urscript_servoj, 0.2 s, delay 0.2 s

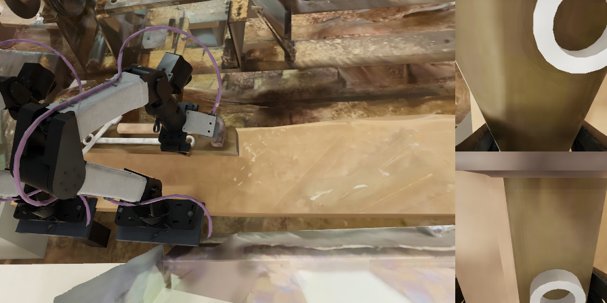R joints -17 74 40 -54 2 75, 180 -208 80, 2 -5 -100, -100 4 -2, 70. L joints -6 70 38 -57 -1 74, 171 130 83, 1 2 -100, -99 -17 -2, 51. Camera -253 -547 886, 43 26 -87, 12 -97 -23
servoj([-0.3034, 1.2873, 0.6913, -0.9437, 0.0374, 1.3118]) # right
rq_move(55) # right
servoj([-0.1034, 1.2177, 0.6592, -0.9990, -0.0186, 1.2969]) # left
rq_move(108) # left

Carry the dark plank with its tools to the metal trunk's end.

servoj([-0.1946, 1.3766, 0.5833, -0.8068, 0.0561, 1.4269]) # right
rq_move(172) # right
servoj([0.0214, 1.2984, 0.5815, -0.8877, -0.0034, 1.4368]) # left
rq_move(223) # left
